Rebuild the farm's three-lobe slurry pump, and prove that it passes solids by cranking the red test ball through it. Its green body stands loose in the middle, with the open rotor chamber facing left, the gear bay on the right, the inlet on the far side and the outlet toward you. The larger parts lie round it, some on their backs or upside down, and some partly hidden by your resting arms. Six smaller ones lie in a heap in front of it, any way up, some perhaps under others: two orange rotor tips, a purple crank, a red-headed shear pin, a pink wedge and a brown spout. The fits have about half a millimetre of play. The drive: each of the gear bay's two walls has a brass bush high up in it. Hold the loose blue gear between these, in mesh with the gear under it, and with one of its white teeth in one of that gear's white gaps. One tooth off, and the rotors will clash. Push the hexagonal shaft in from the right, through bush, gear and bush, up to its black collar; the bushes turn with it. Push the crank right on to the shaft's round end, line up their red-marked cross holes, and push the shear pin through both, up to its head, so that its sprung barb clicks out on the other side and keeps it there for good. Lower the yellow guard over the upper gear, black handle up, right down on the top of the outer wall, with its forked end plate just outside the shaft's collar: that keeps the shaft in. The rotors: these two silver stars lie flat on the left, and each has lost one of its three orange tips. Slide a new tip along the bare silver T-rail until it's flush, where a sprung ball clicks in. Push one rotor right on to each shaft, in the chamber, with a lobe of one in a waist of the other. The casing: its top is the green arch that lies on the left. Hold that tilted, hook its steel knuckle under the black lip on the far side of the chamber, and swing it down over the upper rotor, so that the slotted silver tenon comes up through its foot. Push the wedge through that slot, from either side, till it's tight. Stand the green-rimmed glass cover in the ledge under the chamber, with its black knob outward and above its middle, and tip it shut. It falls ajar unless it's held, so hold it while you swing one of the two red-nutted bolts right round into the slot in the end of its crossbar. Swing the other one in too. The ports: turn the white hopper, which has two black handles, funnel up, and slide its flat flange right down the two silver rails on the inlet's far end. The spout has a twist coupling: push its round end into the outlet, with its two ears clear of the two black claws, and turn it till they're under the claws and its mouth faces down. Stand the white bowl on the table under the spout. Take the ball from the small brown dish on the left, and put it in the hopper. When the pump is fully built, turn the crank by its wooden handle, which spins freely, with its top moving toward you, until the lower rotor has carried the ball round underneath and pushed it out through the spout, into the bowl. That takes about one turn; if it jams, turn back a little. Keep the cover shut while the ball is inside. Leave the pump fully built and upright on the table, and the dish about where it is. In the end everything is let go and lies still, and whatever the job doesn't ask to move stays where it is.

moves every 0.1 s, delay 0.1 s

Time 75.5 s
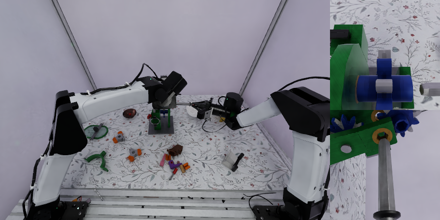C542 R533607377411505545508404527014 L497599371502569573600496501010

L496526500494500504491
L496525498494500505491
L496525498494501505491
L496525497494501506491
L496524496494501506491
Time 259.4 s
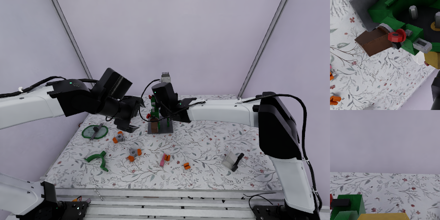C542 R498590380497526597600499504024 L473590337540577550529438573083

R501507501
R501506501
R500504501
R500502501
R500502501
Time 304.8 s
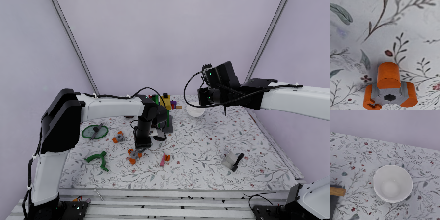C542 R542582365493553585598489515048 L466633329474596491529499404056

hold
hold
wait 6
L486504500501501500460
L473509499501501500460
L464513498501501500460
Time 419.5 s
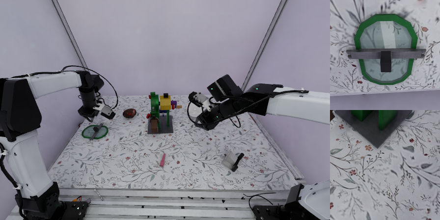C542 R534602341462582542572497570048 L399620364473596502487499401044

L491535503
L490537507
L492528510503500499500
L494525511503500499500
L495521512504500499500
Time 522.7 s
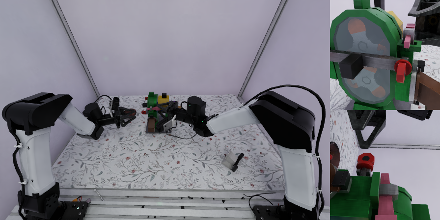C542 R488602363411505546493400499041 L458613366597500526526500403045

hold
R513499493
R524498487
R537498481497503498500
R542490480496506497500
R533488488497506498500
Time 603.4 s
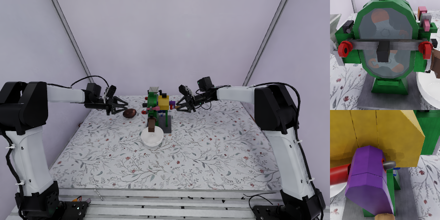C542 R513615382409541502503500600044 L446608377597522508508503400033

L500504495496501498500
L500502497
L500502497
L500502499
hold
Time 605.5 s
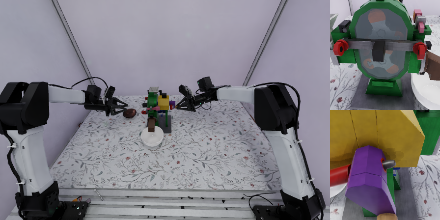C542 R513615382409541502503500600016 L445609376598519506507499400033

R500500499500500500506
hold
hold
hold
R501500501
R501499504
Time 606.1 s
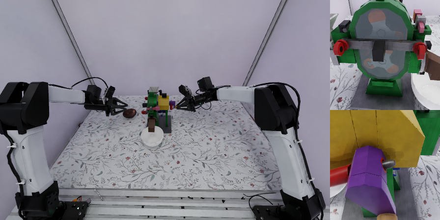C542 R513615382408540503503500600016 L445609376598519506507499400033

R501497508
R500494511
R500490514
R500488515
R500485513
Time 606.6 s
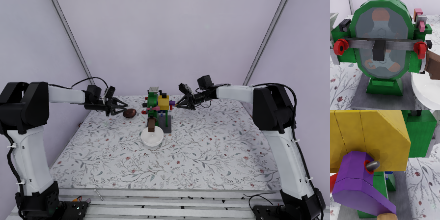C542 R513614385409540503503500600016 L445609376598520507507499400033

R499485510
R499484506
R499485504
R499484502
R499482500
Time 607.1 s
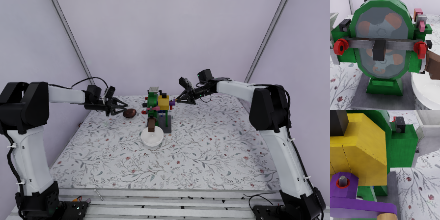C542 R513607388409541503504500600016 L445609376598520507507499400033

R499481497
R499480495
R499479491
R499474489
R500471484
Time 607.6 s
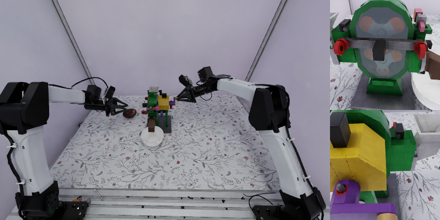C542 R513605388409541503504500600016 L445609376598520507507499400033

R501468480
R500466475
R499465470499498503500
R498470465497497502500
R498478463495497502500
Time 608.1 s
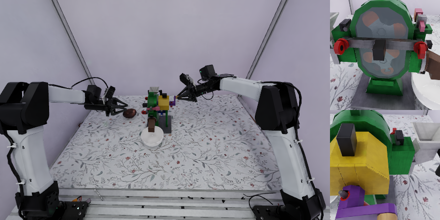C542 R514599385409541508506494600016 L445609376598520507507499400033

R498490464493497501500
R498499468493498500500
R498505472493499499500
R498510475494500499500
R498514479495500499500
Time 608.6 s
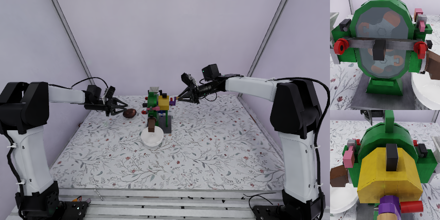C542 R514597375408539504503496600016 L445609376598520507507499400033

R498516483496501499500
R498517489498501499500
R498515495
R499509501503502500500
R499506503503502501500
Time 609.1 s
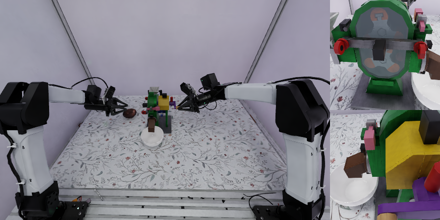C542 R513606368409541500501502600016 L445609376598520507507499400033

R499508504
R499511505
R499513508
R500517511
R499519514
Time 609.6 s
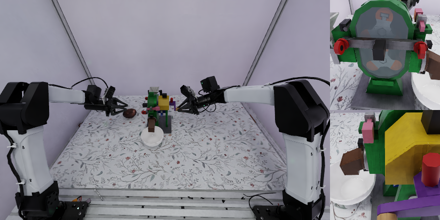C542 R513609369408540502502500600016 L445609376598520507507499400033

R499519517
R498511513
R498508513
R499505512
R499505513
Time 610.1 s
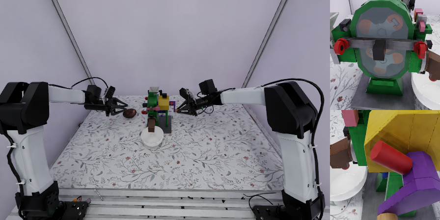C542 R513614373409540503503499600016 L445609376598520507507499400033

R499503510
R499501508
R499501508
R499501510
R499501511
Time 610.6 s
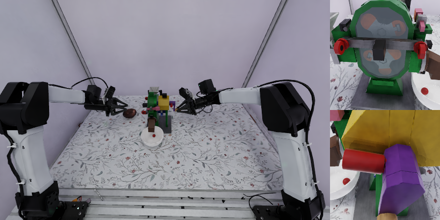C542 R513616377409541504504499600016 L445609376598520507507499400033

R499500507
R499500503
hold
hold
hold
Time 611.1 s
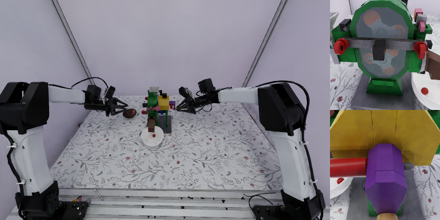C542 R513616378409541504504499600016 L445609376598520507507499400033

R499499501499499500526
R500499501500500500526
R500499500501501500518
hold
R500498500
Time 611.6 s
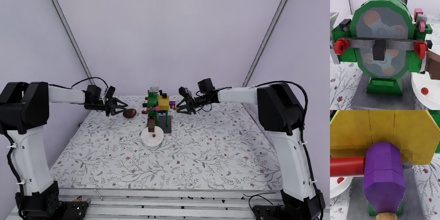C542 R513616379409541504504500600041 L445609376598520507507499400033

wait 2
R500498500
R500497501
R500494502
R500493503
R500494502
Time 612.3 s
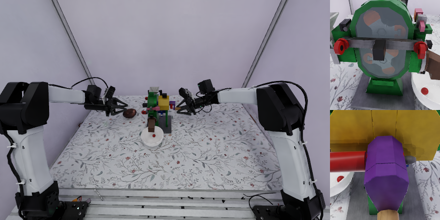C542 R513617378409541504504499600041 L445609376598520507507499400033

R500494501
R500494501
R501495500
R501495500
R509490499
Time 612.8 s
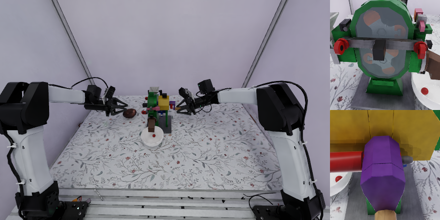C542 R513617379409541505505499600041 L445609376598520507507499400033

R518487499
R524485498
R527487497
R524492494498498500500
R515498491497496500500
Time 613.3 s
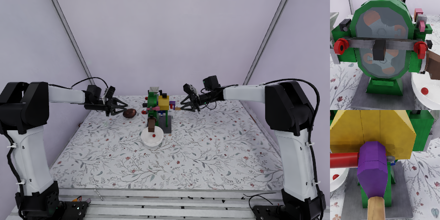C542 R520612381409541509508496600041 L445609376598520507507499400033

R510500489497495501500
R508500489497495501500
R509497490497495502500
R510495491498496502500
R510492492498496502500
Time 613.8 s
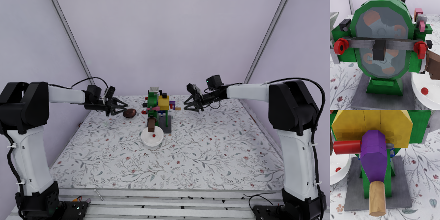C542 R524612380410543508508497600041 L445609376598520507507499400033

R509491492499496502500
R507492491499496503500
R504493492499496503500
R502494492498496503500
R501497492498496502500
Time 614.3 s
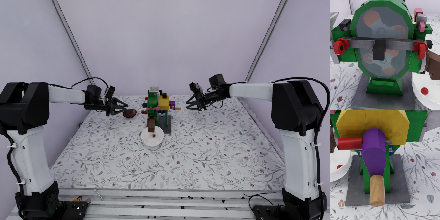C542 R527610380410543508508497600041 L445609376598520507507499400033

R501498492498496502500
R501497493498496502500
R501497495498497502500
R500497497
R500497500
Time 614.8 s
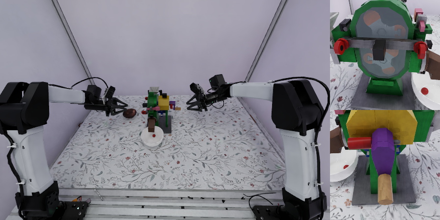C542 R527610378409542505505500600041 L445609376598520507507499400033

R499497501
R499498502
R499500502
hold
R500502501
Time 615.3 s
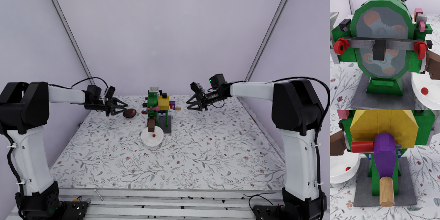C542 R527609378409541504504499600041 L445609376598520507507499400033

R500502501
R500502501
R500502501
R500502501
R500502501
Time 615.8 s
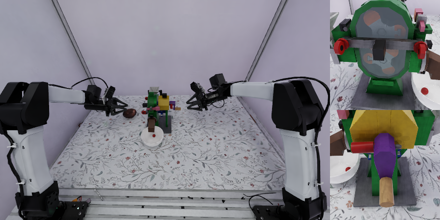C542 R527609378409541504504499600041 L445609376598520507507499400033

R500502501
R500502501
R500502501
R500502501
R500502501
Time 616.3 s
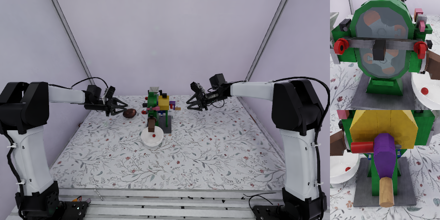C542 R527609378409541504504499600041 L445609376598520507507499400033

R500502501
R500502501
R500502500
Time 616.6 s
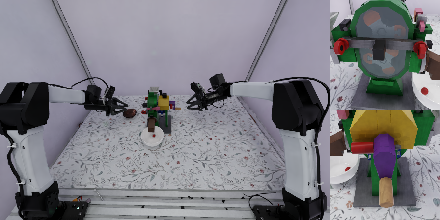C542 R527609378409541504504499600041 L445609376598520507507499400033

R500502500
R500503500
R500503500
R500502500
done
